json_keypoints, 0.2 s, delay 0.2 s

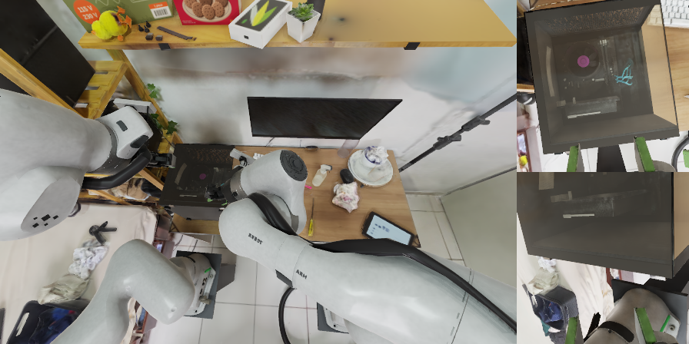R 233 173 388, 0 62 -78, 1 -78 -62, 44. L 287 299 525, 35 0 -94, 0 -100 1, 44. Camera 66 3 971, 43 7 -90, 8 -100 -4
{"right": {"points": [233.5, 98.5, 481.8, 232.8, 198.4, 408.1, 233.3, 148.5, 368.1]}, "left": {"points": [244.7, 300.0, 636.8, 287.4, 267.6, 524.7, 287.1, 331.3, 524.3]}}

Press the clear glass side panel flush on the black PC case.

{"right": {"points": [235.7, 87.2, 485.5, 234.6, 186.6, 411.2, 235.2, 136.7, 371.7]}, "left": {"points": [244.9, 299.9, 637.0, 287.5, 267.6, 524.9, 287.2, 331.2, 524.5]}}
